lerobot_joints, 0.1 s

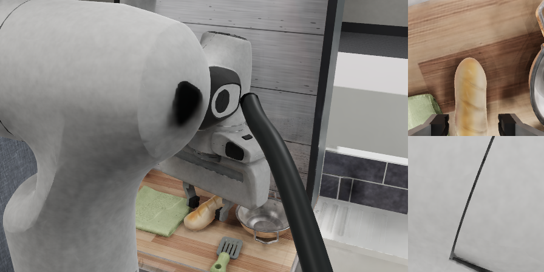R joints -1 19 2 -160 11 169 50, 320 0 26, -17 4 -99, -26 -97 0, 46. Camera -254 -236 463, 83 35 -44, 39 -92 0
{"j1.pos": -0.8, "j2.pos": 19.0, "j3.pos": 2.0, "j4.pos": -160.2, "j5.pos": 10.9, "j6.pos": 169.4, "j7.pos": 50.4, "grip.pos": 59}

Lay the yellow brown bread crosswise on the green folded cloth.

{"j1.pos": -1.4, "j2.pos": 20.3, "j3.pos": 2.7, "j4.pos": -159.7, "j5.pos": 11.3, "j6.pos": 170.3, "j7.pos": 50.0, "grip.pos": 61}
